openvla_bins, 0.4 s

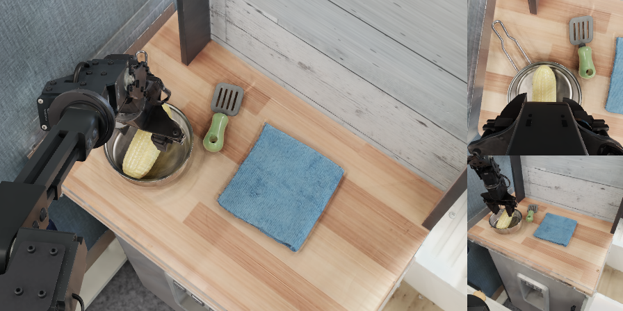R -94 -27 779, 9 24 97, 91 38 -18, 41. Camera 766, 0 -39 -92

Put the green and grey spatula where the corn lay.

164 111 130 110 122 139 193
